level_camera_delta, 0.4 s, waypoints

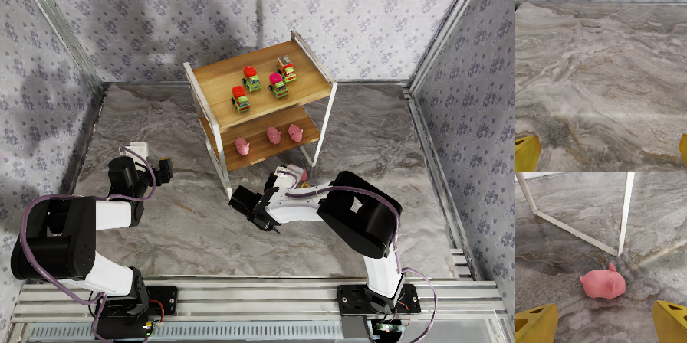R 98 789 425, 46 37 80, 87 -2 -49, 60. L -328 783 490, -3 45 89, 100 -2 4, 93. Camera 852, 0 86 50, 100 1 0

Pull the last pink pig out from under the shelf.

R521529538499499501505 L500500500
